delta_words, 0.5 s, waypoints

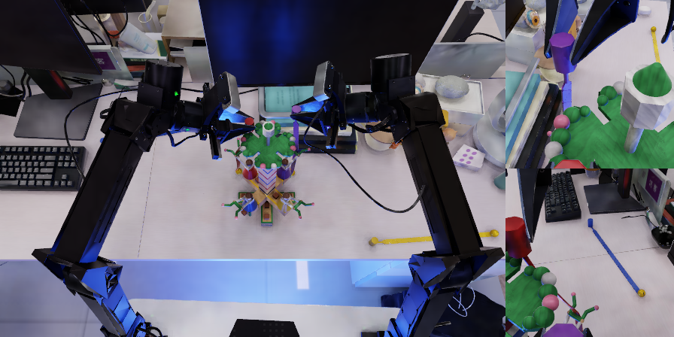R 75 596 406, -92 34 18, 19 0 98, 18. L -25 596 380, 90 42 14, 15 -1 -99, 17. Camera 945, -2 90 43, 100 3 0

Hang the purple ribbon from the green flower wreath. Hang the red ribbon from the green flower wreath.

R right 0 close 13 L right 14 down 2 near 11 ccw 1 close 14
